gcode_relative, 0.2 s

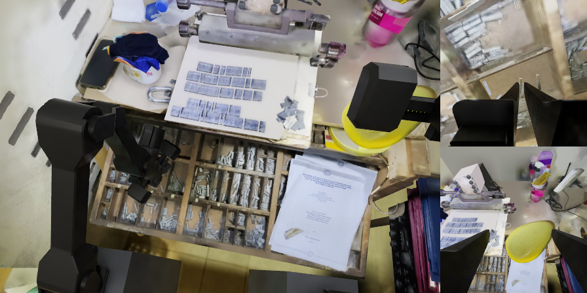R 283 -233 342, 80 -1 -60, -2 -100 -1, 86. L 306 190 -210, 21 -1 -98, 87 -45 19, 5. Camera 60 -24 614, 40 5 -92, 12 -99 0

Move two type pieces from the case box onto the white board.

T1 G91 G1 X0.0 Y0.0 Z0.0 A0.0 B0.0 C0.0 S86.0
T2 G91 G1 X-4.2 Y0.2 Z16.8 A0.0 B0.0 C0.0 S0.0
